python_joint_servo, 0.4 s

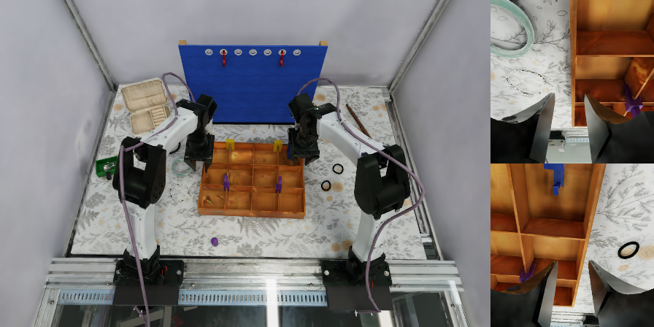R joints 23 110 87 -57 3 18, 342 -157 95, 20 4 -98, 7 -100 -3, 36. L joints -21 116 92 -66 2 -18, 326 171 78, 2 0 -100, -5 -100 0, 36. Camera -176 25 981, 50 0 -87, 0 -100 0
right.servo_j([0.398, 1.915, 1.520, -0.993, 0.045, 0.321])
right.gripper.move(0.036)
left.servo_j([-0.361, 2.025, 1.602, -1.143, 0.027, -0.307])
left.gripper.move(0.036)

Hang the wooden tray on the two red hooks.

right.servo_j([0.377, 1.957, 1.545, -1.147, 0.014, 0.388])
left.servo_j([-0.363, 2.030, 1.613, -1.174, 0.035, -0.311])
left.gripper.move(0.035)
